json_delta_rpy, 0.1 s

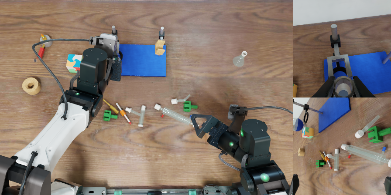R 214 -140 142, 64 54 -55, -11 -64 -76, 92. L 419 133 191, 85 -17 -50, -19 -98 0, 20. Camera 31 33 906, 32 -1 -95, -1 -100 1

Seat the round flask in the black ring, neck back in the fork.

{"left": {"position": {"x": 2.4, "y": 0.0, "z": -0.5}, "grip": 0.00}}
